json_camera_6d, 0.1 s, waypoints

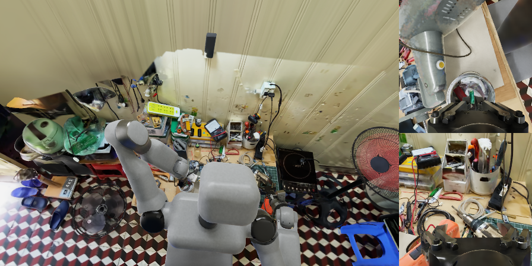R 368 284 1270, -17 -40 90, 98 -13 13, 88. L -79 306 1254, 7 48 87, -42 81 -41, 7. Camera 1416, 2 -47 -88
{"right": {"position": [0.368, 0.284, 1.270], "rotation": [-0.067, -0.906, -0.418, 0.983, -0.133, 0.130], "gripper": 0.088}, "left": {"position": [-0.079, 0.306, 1.254], "rotation": [0.903, 0.339, -0.263, -0.423, 0.806, -0.413], "gripper": 0.007}}

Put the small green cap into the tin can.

{"right": {"position": [0.368, 0.284, 1.270], "rotation": [-0.067, -0.906, -0.418, 0.983, -0.133, 0.130], "gripper": 0.088}, "left": {"position": [-0.080, 0.317, 1.276], "rotation": [0.902, 0.343, -0.261, -0.425, 0.806, -0.412], "gripper": 0.000}}
